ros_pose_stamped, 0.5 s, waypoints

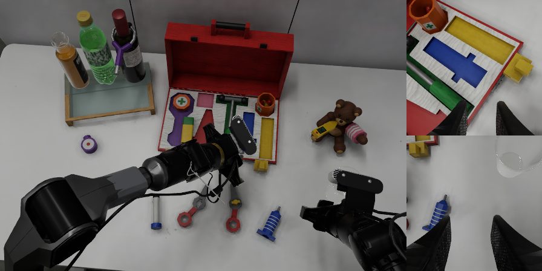R 227 -243 186, 46 6 -89, -9 -99 -12, 34. L 369 -59 97, 45 -39 -81, -82 -54 -19, 24. Camera 4 -22 954, 42 4 -91, 10 -99 0
right_pose: {position: {x: 0.2267, y: -0.2433, z: 0.1860}, orientation: {x: -0.969, y: 0.057, z: -0.234, w: 0.047}}
right_gripper: {position: 0.0335}
left_pose: {position: {x: 0.3688, y: -0.0592, z: 0.0968}, orientation: {x: 0.823, y: -0.476, z: 0.306, w: 0.060}}
left_gripper: {position: 0.0236}

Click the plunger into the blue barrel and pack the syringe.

right_pose: {position: {x: 0.2260, y: -0.1714, z: 0.0953}, orientation: {x: -0.975, y: 0.173, z: -0.137, w: 0.000}}
right_gripper: {position: 0.0429}
left_pose: {position: {x: 0.2546, y: 0.0068, z: 0.0754}, orientation: {x: 0.712, y: -0.671, z: 0.203, w: -0.046}}
left_gripper: {position: 0.0309}
